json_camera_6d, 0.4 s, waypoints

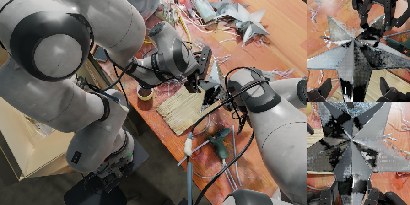R 319 -11 867, -22 4 98, 81 -55 20, 52. L 210 -85 888, 58 43 70, -31 90 -30, 89. Camera 966, 0 -34 -94
{"right": {"position": [0.319, -0.011, 0.867], "rotation": [-0.544, -0.834, -0.087, 0.810, -0.550, 0.202], "gripper": 0.052}, "left": {"position": [0.210, -0.085, 0.888], "rotation": [0.759, 0.042, -0.650, -0.306, 0.904, -0.299], "gripper": 0.089}}

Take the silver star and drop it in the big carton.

{"right": {"position": [0.319, -0.011, 0.867], "rotation": [-0.544, -0.835, -0.084, 0.811, -0.549, 0.202], "gripper": 0.013}, "left": {"position": [0.214, -0.084, 0.895], "rotation": [0.759, 0.042, -0.649, -0.304, 0.905, -0.297], "gripper": 0.085}}
